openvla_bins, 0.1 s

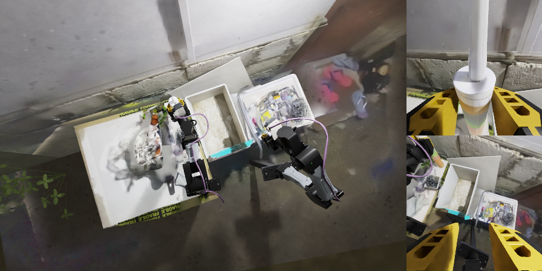R 293 -16 1021, -30 -42 86, 80 -60 -1, 45. L -151 -170 1200, -45 -88 17, 89 -45 4, 46. Camera 1367, 0 -5 -100

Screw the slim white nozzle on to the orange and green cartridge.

128 128 128 128 128 128 122 128 128 130 125 128 128 232
